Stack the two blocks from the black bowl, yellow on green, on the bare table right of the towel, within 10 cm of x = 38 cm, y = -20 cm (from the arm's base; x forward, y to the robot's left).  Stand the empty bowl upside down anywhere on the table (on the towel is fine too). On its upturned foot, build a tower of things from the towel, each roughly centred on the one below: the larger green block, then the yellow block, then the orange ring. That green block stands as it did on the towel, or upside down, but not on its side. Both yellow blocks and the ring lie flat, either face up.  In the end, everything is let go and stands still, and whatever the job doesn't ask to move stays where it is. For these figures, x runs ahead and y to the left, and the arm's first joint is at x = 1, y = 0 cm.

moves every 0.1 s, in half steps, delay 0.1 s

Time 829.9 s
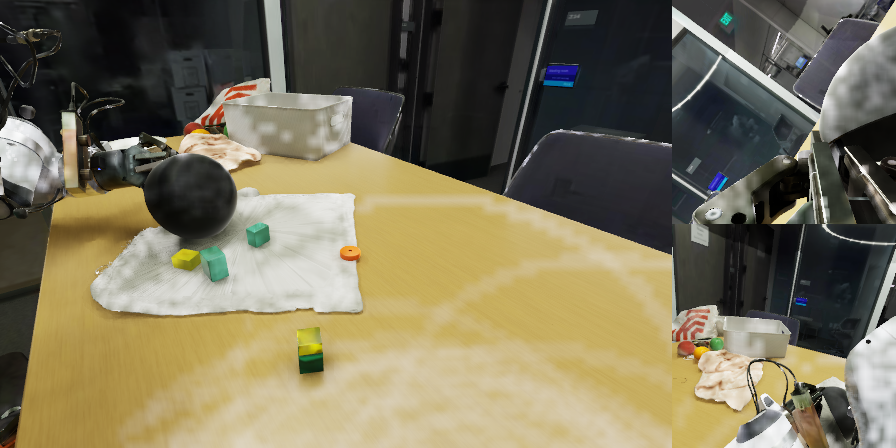C527 R429549420599489508513582444008e395473339

R499494497
R499496497
R499496497
R499496497
R499496497
hold
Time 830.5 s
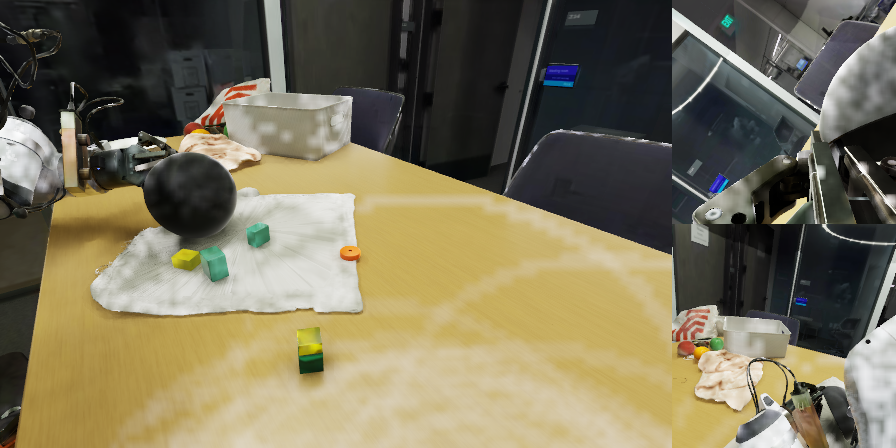C527 R429548420599489508514582445008e395473339

hold
hold
hold
R496504505498502506514
R492508510495502509509
R488514515493504513516
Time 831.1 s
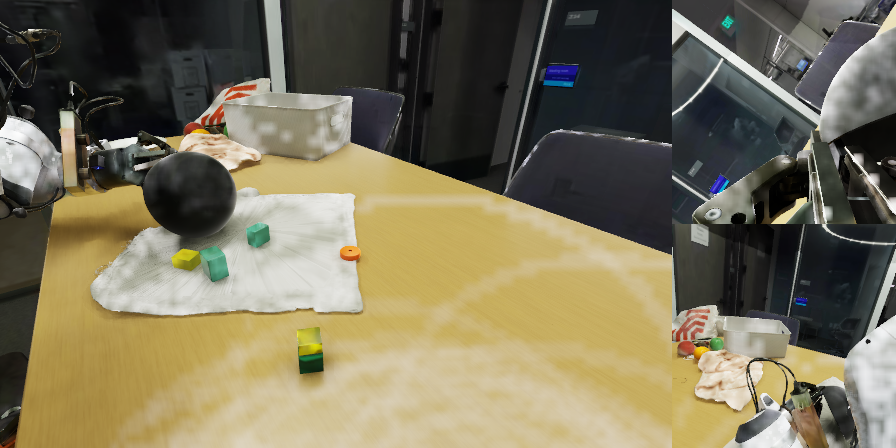C527 R429548420599489508514582445017e395473339

R487522519490506518507
R486534523486508523515
R487544525484508526509
R488552528484510528514
R490556528485510531507
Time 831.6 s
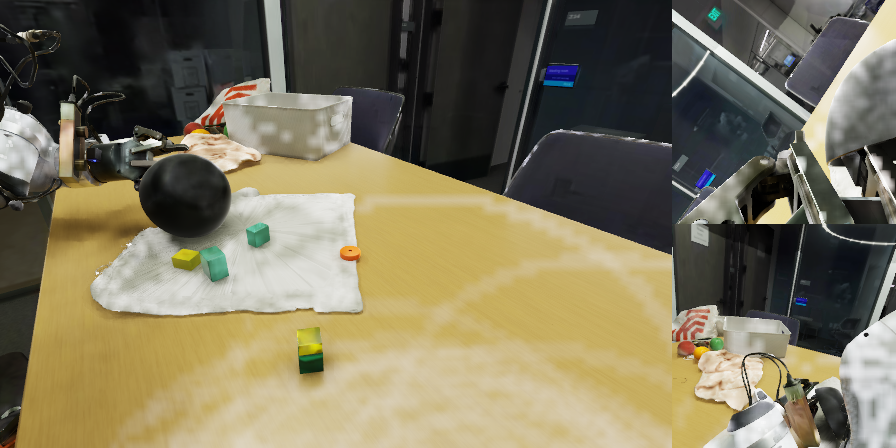C527 R426549424600496505506580440032e395474340

R492562529485510531514
R494564530484510533507
R493570525484508533505
R492572523484508533500
R489574519485508531500
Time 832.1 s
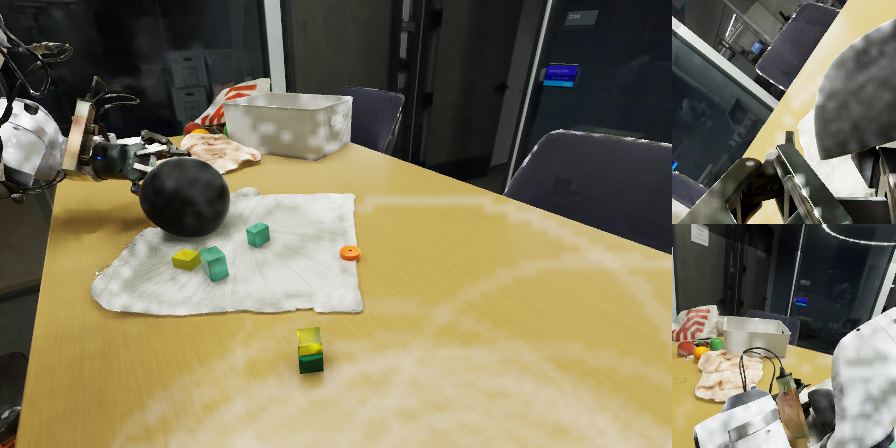C527 R424557428599510500492575435046e395478342

R490572518487506531500
R488570515487506530500
R491566514487506530500
R492560512489504526500
R492554512491504525500
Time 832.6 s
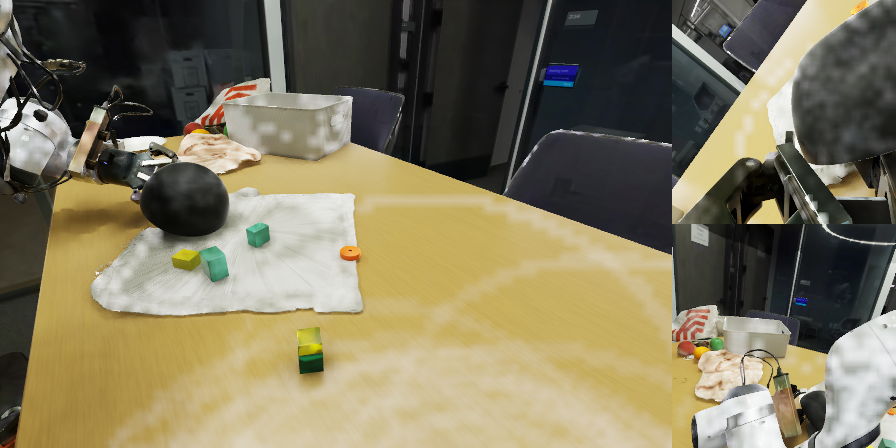C527 R423566430597523496480569431046e397482344

R484546516494502530500
R476538519494502534500
R464530525497500537500
R458522530497500537500
R450518533499500540500
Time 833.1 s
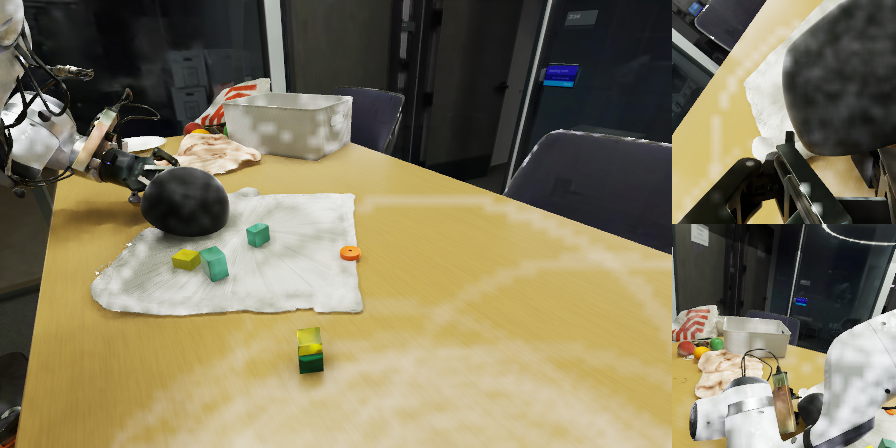C527 R418571433593538495470565430046e398483344

R446514534499500540500
R441514536499500540500
R437514539499498538500
R450482533501498540500
R461452527501500545500
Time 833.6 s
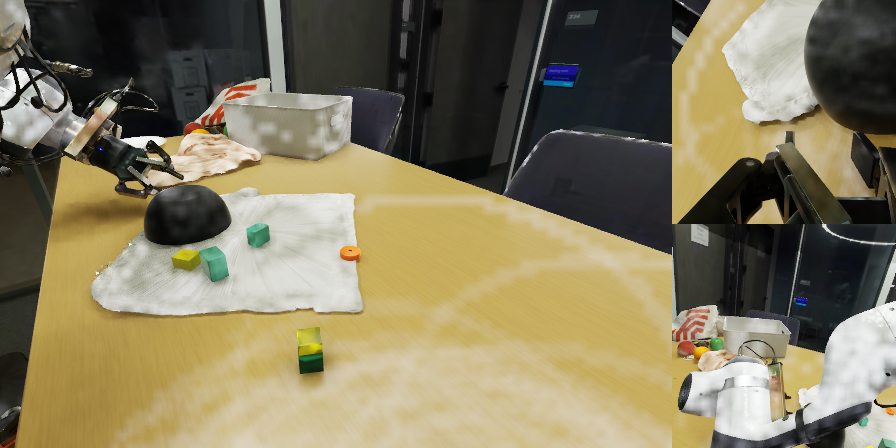C527 R409570437585553495459559431046e400481344

R479418512501500551508
R492392497503498556508
R515406469503498552505
R533434437503496546500
R543466415504494537500
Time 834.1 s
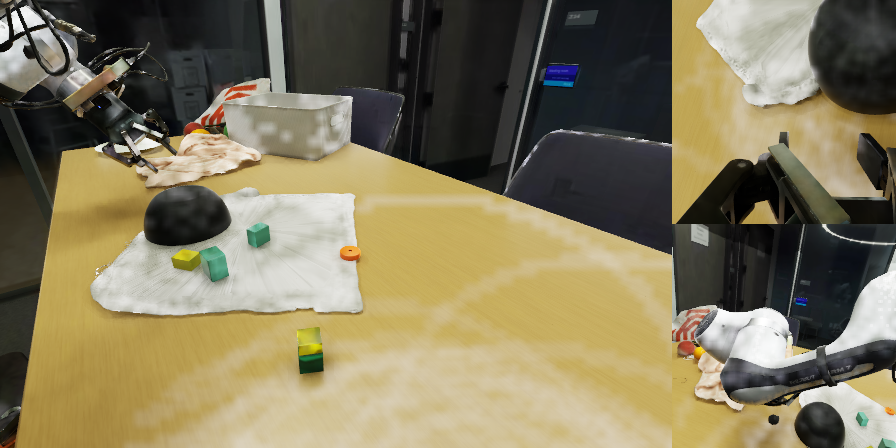C527 R408555439565576493441545434054e409469338

R546494400502494530500
R549506390503494529500
R549508386503494527500
R534504408502494518500
R536498409502494518500
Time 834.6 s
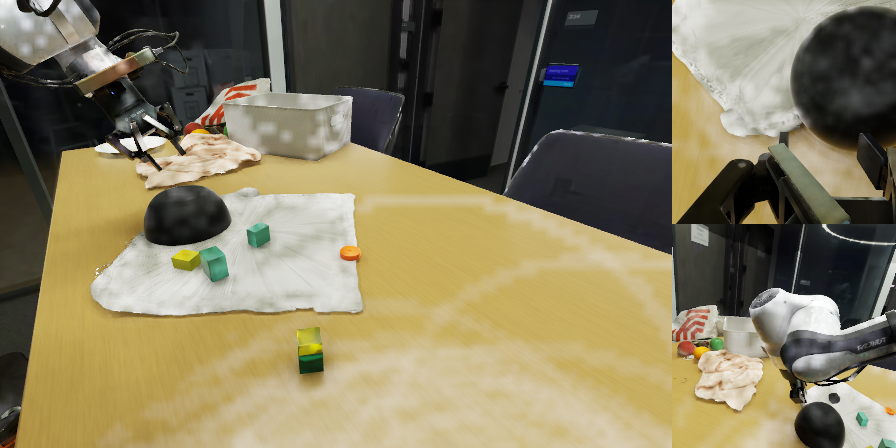C527 R418554425551586494434535434054e421452324

R533498406503494520500
R538500399504496525500
R534498416504496518500
R539496414505498517500
R538498410506498519500
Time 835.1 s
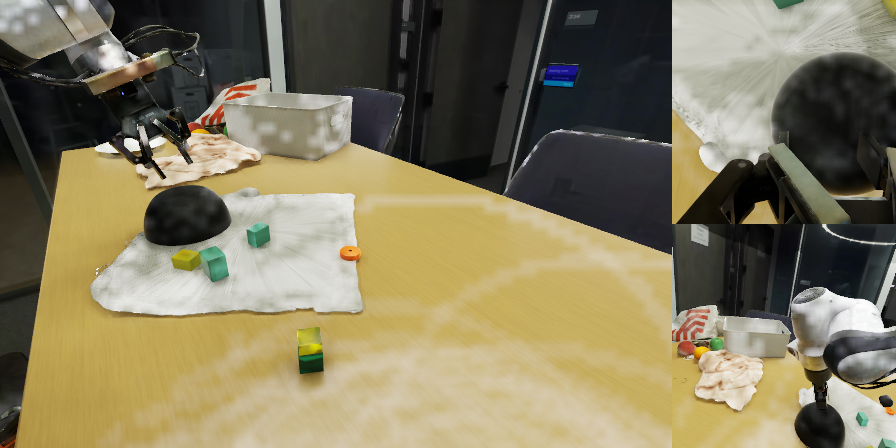C527 R425555413541591495430528434054e423443311

R541500402505498523500
R535498419505498517500
R540496417505498517500
R539498414507498517500
R544500405507498522500
